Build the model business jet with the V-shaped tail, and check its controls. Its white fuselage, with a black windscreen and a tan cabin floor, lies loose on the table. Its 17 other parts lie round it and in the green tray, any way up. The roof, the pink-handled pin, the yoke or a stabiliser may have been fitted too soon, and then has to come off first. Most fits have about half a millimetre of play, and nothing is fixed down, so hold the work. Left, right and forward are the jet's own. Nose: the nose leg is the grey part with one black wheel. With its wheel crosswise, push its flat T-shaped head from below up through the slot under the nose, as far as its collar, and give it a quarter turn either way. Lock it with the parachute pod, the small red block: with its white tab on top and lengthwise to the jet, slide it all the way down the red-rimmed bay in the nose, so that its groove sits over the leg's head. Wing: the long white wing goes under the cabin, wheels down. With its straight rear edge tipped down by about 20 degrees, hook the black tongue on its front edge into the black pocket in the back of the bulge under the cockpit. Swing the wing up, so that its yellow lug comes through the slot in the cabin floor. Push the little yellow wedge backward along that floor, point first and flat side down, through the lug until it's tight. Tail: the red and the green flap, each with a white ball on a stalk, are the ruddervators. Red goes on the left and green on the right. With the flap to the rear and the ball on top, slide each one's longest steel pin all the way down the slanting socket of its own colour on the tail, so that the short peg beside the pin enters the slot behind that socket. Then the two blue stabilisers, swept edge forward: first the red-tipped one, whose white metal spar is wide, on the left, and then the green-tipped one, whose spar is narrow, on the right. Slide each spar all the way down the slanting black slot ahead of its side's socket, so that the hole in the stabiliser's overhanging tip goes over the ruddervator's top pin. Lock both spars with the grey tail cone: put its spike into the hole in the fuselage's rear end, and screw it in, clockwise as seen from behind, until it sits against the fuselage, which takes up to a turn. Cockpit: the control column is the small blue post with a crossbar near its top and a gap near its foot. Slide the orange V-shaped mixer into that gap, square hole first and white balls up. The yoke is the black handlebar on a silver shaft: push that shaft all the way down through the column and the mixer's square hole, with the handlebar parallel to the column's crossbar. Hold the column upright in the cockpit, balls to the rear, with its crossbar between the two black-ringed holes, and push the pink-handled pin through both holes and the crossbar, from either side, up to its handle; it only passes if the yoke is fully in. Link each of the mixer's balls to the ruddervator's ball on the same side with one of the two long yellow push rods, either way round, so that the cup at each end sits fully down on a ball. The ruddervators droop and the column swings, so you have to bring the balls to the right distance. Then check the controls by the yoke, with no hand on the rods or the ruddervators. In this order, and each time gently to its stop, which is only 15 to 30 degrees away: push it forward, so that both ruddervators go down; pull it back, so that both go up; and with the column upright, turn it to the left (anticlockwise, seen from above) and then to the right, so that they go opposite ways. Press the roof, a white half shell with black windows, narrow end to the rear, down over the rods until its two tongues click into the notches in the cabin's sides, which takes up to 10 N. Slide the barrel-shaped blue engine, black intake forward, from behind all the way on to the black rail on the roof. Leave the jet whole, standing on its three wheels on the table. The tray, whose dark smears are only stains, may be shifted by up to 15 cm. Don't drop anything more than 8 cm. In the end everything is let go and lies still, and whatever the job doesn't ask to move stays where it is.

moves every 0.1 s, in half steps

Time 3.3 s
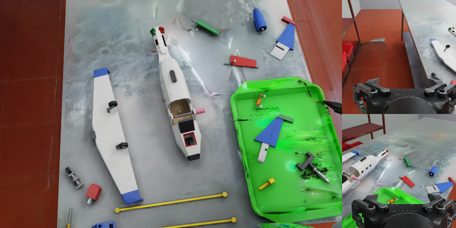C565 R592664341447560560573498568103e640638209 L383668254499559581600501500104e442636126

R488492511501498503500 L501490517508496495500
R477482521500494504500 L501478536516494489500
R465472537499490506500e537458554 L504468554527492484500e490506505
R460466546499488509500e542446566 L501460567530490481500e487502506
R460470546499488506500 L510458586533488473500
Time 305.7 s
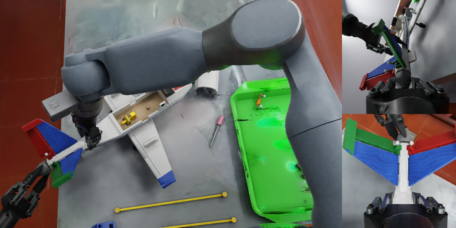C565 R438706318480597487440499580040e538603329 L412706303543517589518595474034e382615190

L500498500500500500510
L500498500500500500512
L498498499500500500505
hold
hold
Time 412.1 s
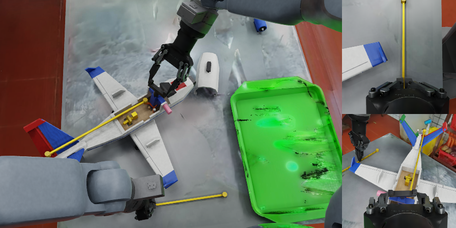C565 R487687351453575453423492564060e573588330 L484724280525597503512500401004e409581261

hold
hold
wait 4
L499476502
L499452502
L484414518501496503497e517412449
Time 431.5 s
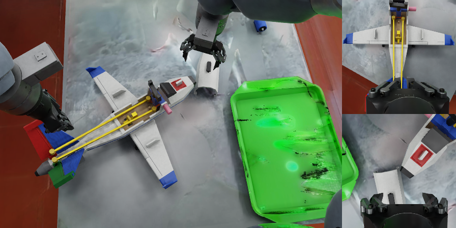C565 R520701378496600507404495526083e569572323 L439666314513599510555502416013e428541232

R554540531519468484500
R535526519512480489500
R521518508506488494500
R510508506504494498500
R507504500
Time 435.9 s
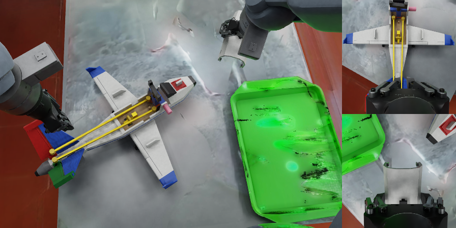C565 R543677384499589545405485526072e593553301 L439666314513599510555502416013e428541232

R530404497528506522490
R530390481537506542490
R486428454529492551490
R440466441523476554490e622558428
R390496439515452547490
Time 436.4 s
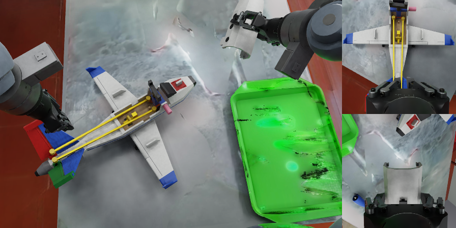C565 R538659377461567563417445508072e621558283 L439666314513599510555502416013e428541232

R358506445515438537490
R356508451514436530490
R368508458512440526490
R378504457518436513490
R383504449524430503490
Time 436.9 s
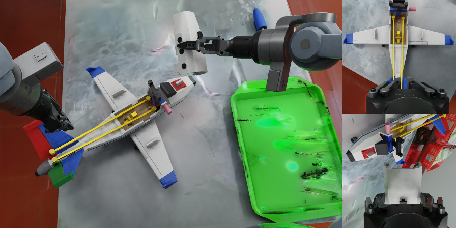C565 R503660363418546533443432454072e621570297 L439666314513599510555502416013e428541232

R380502442526424500490
R381504445527422498490
R396516452531424491490
R410526459536428484490
R431536464539432475490e360470540
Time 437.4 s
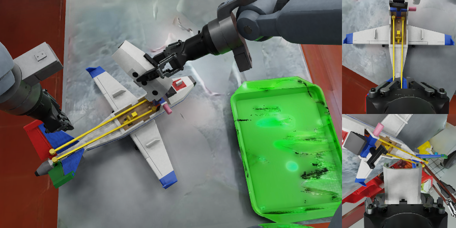C565 R477664348416552485488454412072e593567314 L439666314513599510555502416013e428541232

R444542465544434471490e355462521
R450546467545434469490
R451548465542434467490
R460544473538446469490
R467540482533456473490
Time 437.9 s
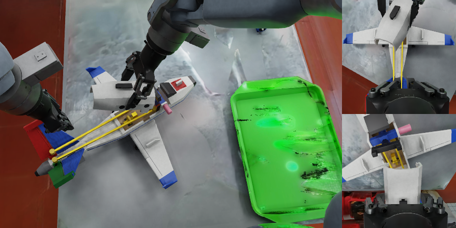C565 R466676339449581470532485406072e559560315 L439666314513599510555502416013e428541232

R485542491529466476490
R487540494527472479490e450506497
R492548495527474479490e460514504
R486554492527474479490
R490554489519480484490
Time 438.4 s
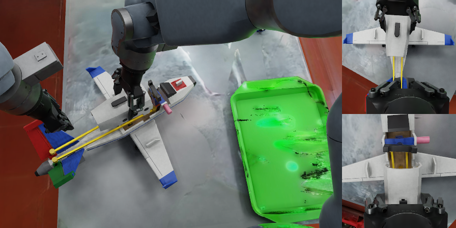C565 R464688337473595482553499415072e544560313 L439666314513599510555502416013e428541232

R494548494511488490490e480530518
R500540500503494495490e509538531
R492528497
R493512503
R495504504e508510510
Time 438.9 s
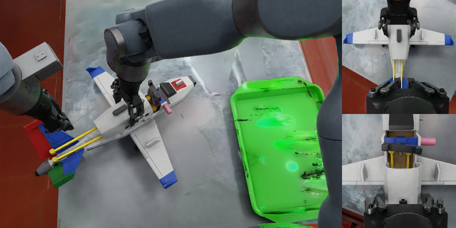C565 R464696337478596483557499418072e542566316 L439666314513599510555502416013e428541232

R495500504e509506508
R494498501
R494498501
R496498502
R496498502
R496498502
R496498502
hold
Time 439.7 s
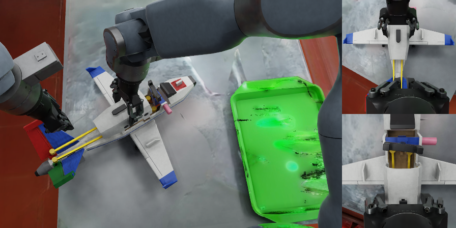C565 R464696337477596483557499418072e543567317 L439666314513599510555502416013e428541232

hold
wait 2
R500506500500502500490
R501512503
R503518499e521528523
R502518501e529534530
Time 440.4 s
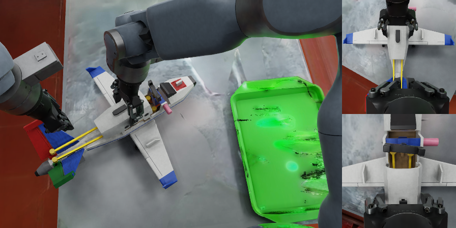C565 R464698338477596484556500417072e544569319 L439666314513599510555502416013e428541232

R498516496
R499516497
R500516500e517526518
R500516500e521532523
R500516500
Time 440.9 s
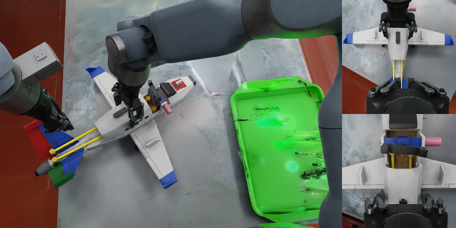C565 R464701337477596484556499417072e548576324 L439666314513599510555502416013e428541232

R500518500
R500514500
R500514500e508516510
R502512501e508516510
R502512501
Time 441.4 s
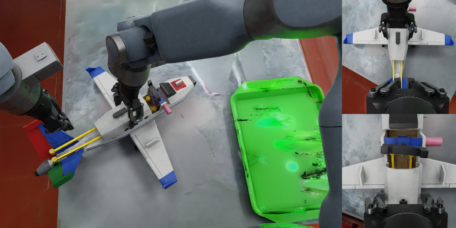C565 R463701337477596483556499417072e550578325 L439666314513599510555502416013e428541232

R502512501
R502512501
R502512501
R502512501
R502512501
R502512501
R502512501
R502512501
R502512501
R502508501
R502502501
R502504501500500500515
R502504501500500500515e507512507
R500504500500500500513e507510507
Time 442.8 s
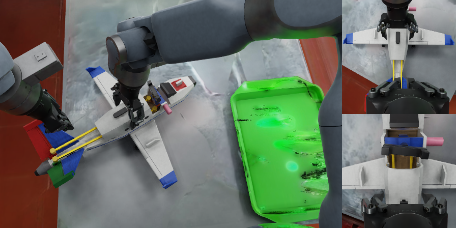C565 R463702337477596483556499417083e550578325 L439666314513599510555502416013e428541232

R501500498500500500505
hold
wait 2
R504486500
R508470503
R518442516500506500500
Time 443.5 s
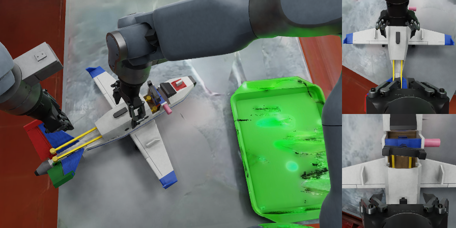C565 R465698338477596484555499417085e553576325 L439666314513599510555502416013e428541232

R528424522499510502500e551464489
R537418535502516504500e565460486
R545424537502522504500
R575436561501538506500
R603448588503552507500
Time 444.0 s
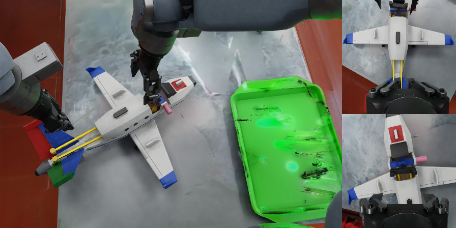C565 R479679351470595492534502406085e571568321 L439666314513599510555502416013e428541232

R619460597505558508495e596458459
R613462591504556509495e574452449
R599488580504546505493
R584516569502540504500
R573532553500536504494
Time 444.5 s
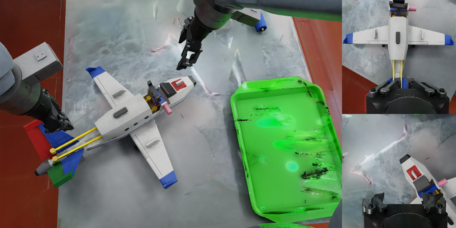C565 R504676372464593510490506401078e590563314 L439666314513599510555502416013e428541232

R574534555501536506500e515494491
R574536555501536506494e502486489
R575530561503534502500
R573528561502536504495
R574530562501536506500
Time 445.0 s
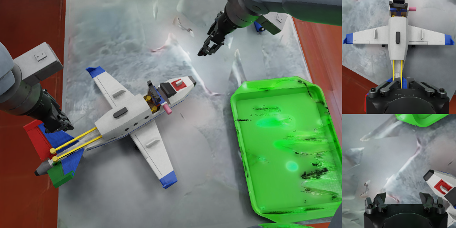C565 R522683386465591523458507409071e595565313 L439666314513599510555502416013e428541232

R575532561500536504494e504508505
R574532562502536504500e494504506
R575528565503536502494
R575530561502536504500
R579532563502536504495
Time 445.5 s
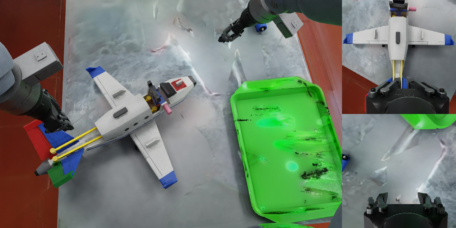C565 R540691401471589535431506428064e598570315 L439666314513599510555502416013e428541232

R574532562502536504500e499520513
R575530565504536505494e492520516
R577528566504536505500
R578530565502536504494
R578530565502536504500
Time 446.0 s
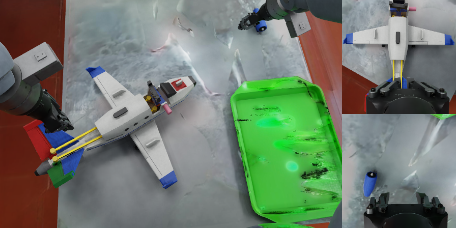C565 R558698416480587545411503454056e598577319 L439666314513599510555502416013e428541232

R573528564504536505494
R575528565504538505500
R564524556502530504500e485532521
R553518547503524502500e482526517
R536510534503516499500
